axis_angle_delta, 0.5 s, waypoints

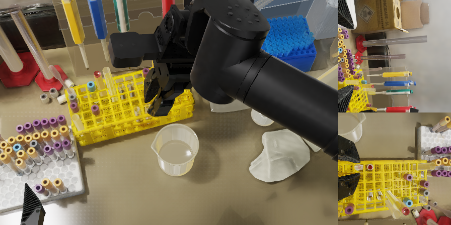R 531 -18 81, -3 34 -94, 100 9 0, 21. L 385 234 219, 97 -12 -23, -14 -99 -4, 95. Camera 165 6 833, 41 -7 -91, -16 -99 0

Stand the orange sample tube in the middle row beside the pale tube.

right position: 0.0 0.0 0.0; gripper: 0.6
